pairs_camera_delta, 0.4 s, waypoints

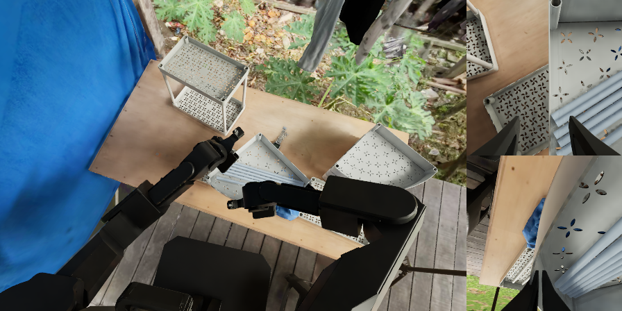R 113 155 851, 34 26 90, -11 -94 32, 3. L -12 -8 875, 37 -5 93, 66 72 -22, 45. Camera 1026, -1 -34 -94

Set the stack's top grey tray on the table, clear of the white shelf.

R: grip=-3 | L: position x=+1 y=+14 z=+29 rotation rx=-0.5 ry=+0.5 rz=+0.0 grip=-1
